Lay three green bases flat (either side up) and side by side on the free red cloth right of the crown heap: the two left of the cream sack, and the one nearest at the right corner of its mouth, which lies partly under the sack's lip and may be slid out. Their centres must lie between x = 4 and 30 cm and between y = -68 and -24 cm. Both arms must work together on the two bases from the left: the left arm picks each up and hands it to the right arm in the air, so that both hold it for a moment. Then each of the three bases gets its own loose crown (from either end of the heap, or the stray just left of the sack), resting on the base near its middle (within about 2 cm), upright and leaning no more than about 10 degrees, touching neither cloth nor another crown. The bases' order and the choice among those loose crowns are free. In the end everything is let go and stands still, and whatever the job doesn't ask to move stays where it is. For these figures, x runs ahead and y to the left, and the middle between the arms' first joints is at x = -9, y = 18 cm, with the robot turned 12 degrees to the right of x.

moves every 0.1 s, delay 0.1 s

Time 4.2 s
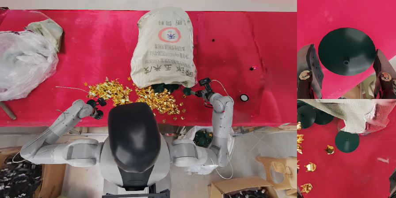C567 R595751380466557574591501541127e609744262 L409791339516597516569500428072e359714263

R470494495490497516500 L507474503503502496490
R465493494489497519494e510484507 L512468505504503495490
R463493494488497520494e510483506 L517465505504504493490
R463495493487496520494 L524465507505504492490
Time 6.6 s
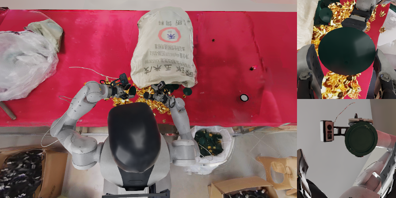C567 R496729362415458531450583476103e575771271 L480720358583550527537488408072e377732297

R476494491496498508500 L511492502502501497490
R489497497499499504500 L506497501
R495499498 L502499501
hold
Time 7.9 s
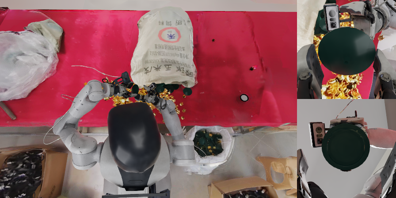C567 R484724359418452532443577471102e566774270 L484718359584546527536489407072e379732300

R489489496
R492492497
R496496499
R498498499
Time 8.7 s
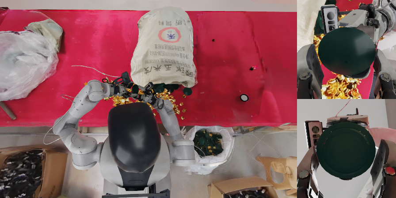C567 R480720358418451531443577471074e563775271 L484718359584546527536489407072e379732300

R500500500500500500460
R500500500500500500460
hold
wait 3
L500500499500500500524
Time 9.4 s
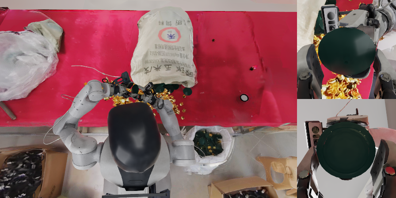C567 R480720358418452532443577471074e563775271 L484718359584546527536488408072e379732300

L500500499500500500524
L500500500500500500519
hold
hold
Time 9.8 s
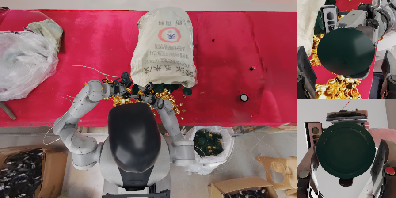C567 R480720358418452532443577471074e564775271 L484718359584546527536489407094e379732299

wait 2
R510504502500500498490 L490495498
R519509505500500495490 L481489496
R535514509501502490490 L467500499497494504500
R546517511501502487490 L458514500493489508500
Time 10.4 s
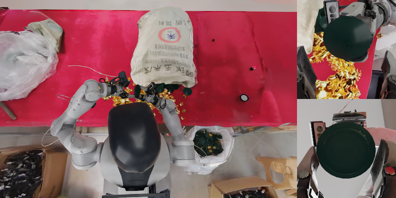C567 R485723359416456531447580470074e569773271 L479716358584547528537487408094e376730296

R557518511501503481490 L450529501491486510500
R561518511501503476490 L447537502490484511500
R564516510502504475490 L444543501488483512500
R563515510502504476490 L444542501488483512500e479473466
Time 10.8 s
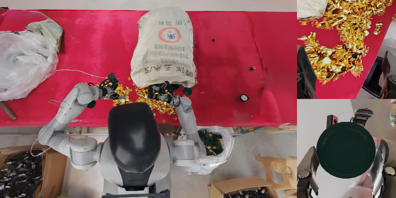C567 R504730362408478533468590471074e585766271 L461726359572560536555483418094e367725286

R563517511501504475490 L444542501488483512500e482472469
R564517511501504475490 L444542501489483512500
R565517511502503475490 L443543502489483511500
R564517511501503475490e527462499 L443543501488483511500
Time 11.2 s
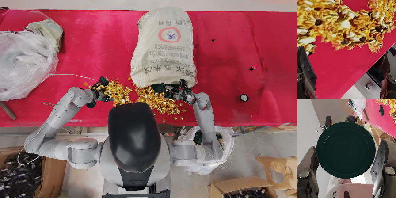C567 R533738365408514537505597475074e605749269 L435745360548579539578483440094e360714273

R564516511501504476490e523463499 L443542501488482512500
R564515510501504476490 L444543500488482512500
R564516509501503476490 L445544500487482511500
R564515509501503476490 L446545499487482511500
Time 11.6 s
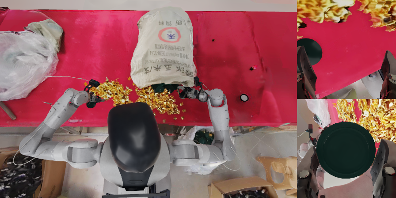C567 R560746369420545541538589475074e615733269 L411762361523591535593490465094e359710270

R564516510501504476490 L456542501489485509500
R564516510501503476490 L464540500491488507500
R562518510500503475490 L476530500494491505500e502504508
R562520511500503475490 L484522499496494503500e501499507
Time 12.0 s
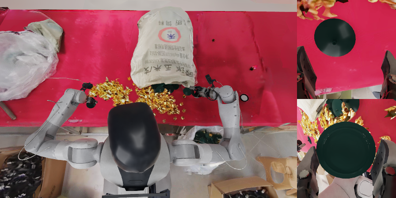C567 R586753373443569545566571475074e619717269 L393779362504597524599499486094e360715273

R561523513501503476490 L492510500498498502500
R562530511499504475490e497454515 L497503500
R557534513498503476490
R555532516499502477490
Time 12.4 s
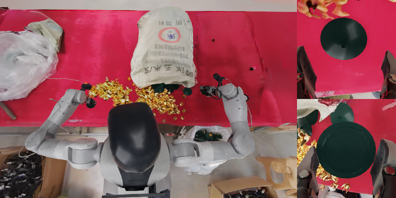C567 R612762379472583548585545472074e619697274 L390783362501598522599501489094e360715274

R554534517499502477490 Le498492502
R553536517499503477490 Le498491502
R542536514500502479490 L498500499
R532538510499502481490
